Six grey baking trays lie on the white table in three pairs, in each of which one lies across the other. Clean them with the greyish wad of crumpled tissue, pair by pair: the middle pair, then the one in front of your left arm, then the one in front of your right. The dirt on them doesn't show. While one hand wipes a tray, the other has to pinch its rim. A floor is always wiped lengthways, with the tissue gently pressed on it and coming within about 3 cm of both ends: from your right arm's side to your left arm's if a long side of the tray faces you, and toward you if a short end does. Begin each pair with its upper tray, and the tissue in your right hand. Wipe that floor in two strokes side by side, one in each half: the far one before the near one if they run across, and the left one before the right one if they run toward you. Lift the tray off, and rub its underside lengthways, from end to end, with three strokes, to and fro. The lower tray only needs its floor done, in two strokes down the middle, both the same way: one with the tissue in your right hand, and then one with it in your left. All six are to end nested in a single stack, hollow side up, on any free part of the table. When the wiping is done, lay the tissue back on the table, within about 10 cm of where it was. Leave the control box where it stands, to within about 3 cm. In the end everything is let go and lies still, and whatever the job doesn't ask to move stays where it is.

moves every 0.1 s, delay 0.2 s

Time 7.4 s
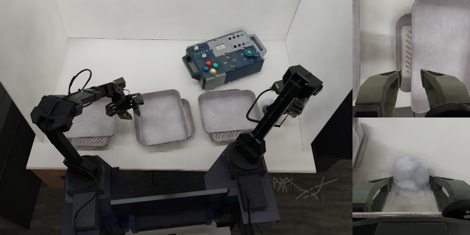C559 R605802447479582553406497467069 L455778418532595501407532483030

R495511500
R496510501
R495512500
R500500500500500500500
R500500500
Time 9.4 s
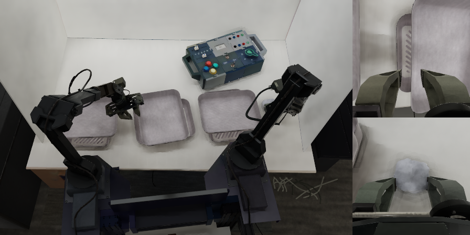C559 R605802448479583552406497466051 L455778418532595501407532483030

R498501499
hold
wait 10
R499493499
R500485500501501501490
R501465500
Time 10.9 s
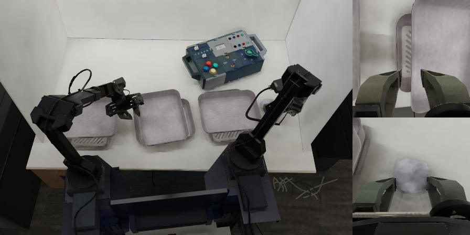C559 R604802448478582552406496466051 L455778418532595501407532483030

R501448501502501501490
R499439499501499499490
R497437498500498497490
R482447495502496494490
R468455494504495492490
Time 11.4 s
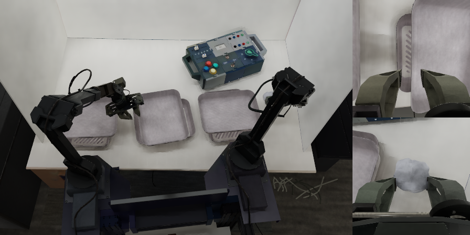C559 R602785447476582552406494467051 L455778418532595501407532483030

R446463490506491493490
R435467487508490493490
R428472484510487493490
R426476484511485493490
R426481483511481495490
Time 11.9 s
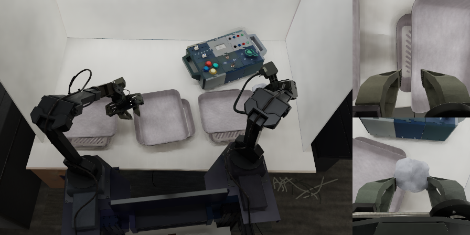C559 R586767443479580556409505458051 L455778418532595501407532483030

R424486483511478497490
R425492482508476500490
R423495482505473502490
R422501481499471503490
R422506481494470503490
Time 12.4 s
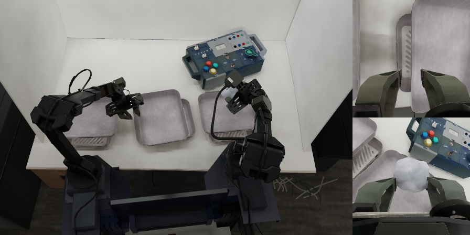C559 R548758434464571560431522432051 L455778418532595501407532483030

R423512481490470501490
R424512484489472499490
R424516486488474498490
R424519487488476496490
R431522489490481495490
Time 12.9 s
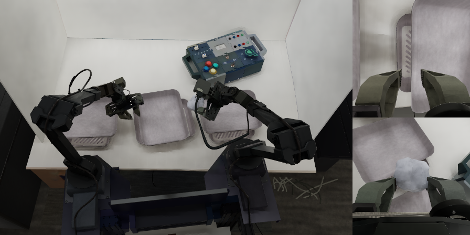C559 R515763423441576528470511405051 L455778418532595501407532483030

R437522491492484495490
R449520493495488496490
R458517496496492497490
R470512499498495499490
R478507501499497500490
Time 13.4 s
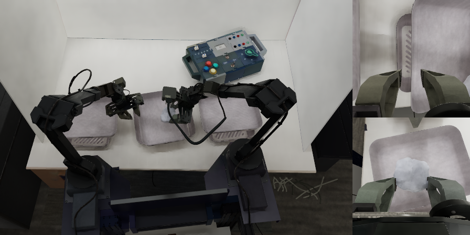C559 R489773416443582500498498400051 L455778418532595501407532483030

R486502503
R491499504
R493498505
R494498504
R494498504
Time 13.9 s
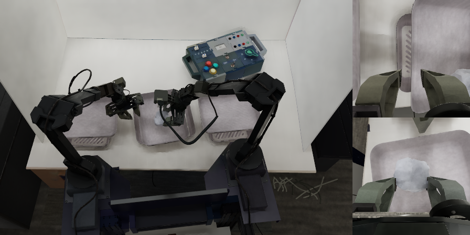C559 R484776415445583496502496400051 L455778418532595501407532483030

R494497505
R495498503
R497499502
hold
hold
hold
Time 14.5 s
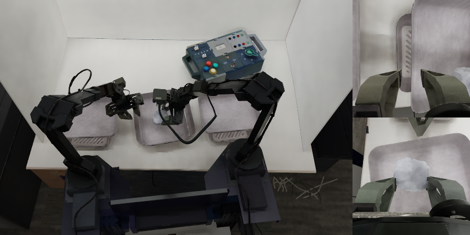C559 R482776416444583497502497400051 L455778418532595501407532483030

hold
R497502506 L501506501
R495503512 L503512502499501501500
R489507527499501500490 L505520502
R484512540 L507525502
R482514549 L508526502
R482514550500501501490 L507525501
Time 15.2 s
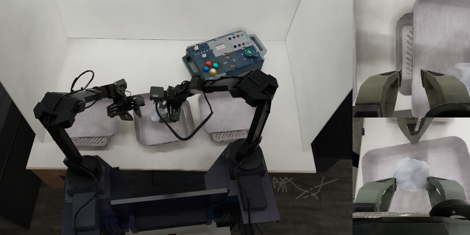C559 R478778421444583496502496400051 L456783419532595500407531482030

R485513542 L506521498
R488511535501500502490 L504517497
R493513523 L501511497
R496514516 L500507496
R499513510 L500505495499501500470
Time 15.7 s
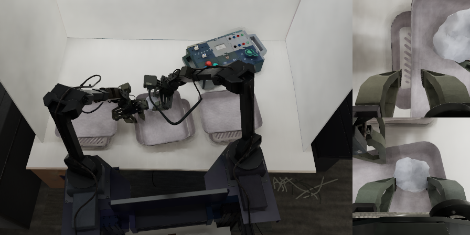C559 R471785438443582496501496400051 L459790421532595501407532483030

R501510507 L499504496499501500470
R502505505 L499504496499501501484
R502500504 L498505495
R502498504 L498504496
R502496504 L498504496
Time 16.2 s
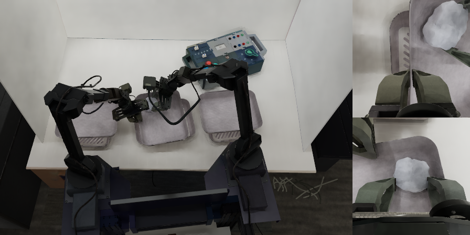C559 R470790440443582495502495400051 L460791421533595501407532483002

R502497503 L499504495
R502497504 L498504496
R502497503 L498505495
R502498501 L498504496
R500497501 L498504496
R500497500 L498504496
